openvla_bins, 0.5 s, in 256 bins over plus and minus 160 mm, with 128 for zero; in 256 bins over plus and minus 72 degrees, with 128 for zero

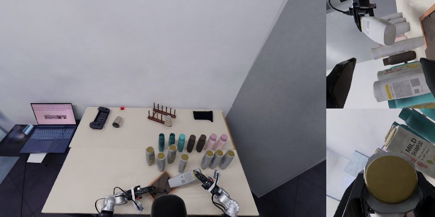R 177 343 828, -70 -57 42, 29 31 90, 38. L -55 426 818, 96 -18 22, -11 48 87, 76. Camera 1009, 2 -69 -72

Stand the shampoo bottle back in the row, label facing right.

157 109 129 131 160 111 45 128 128 128 128 128 128 235
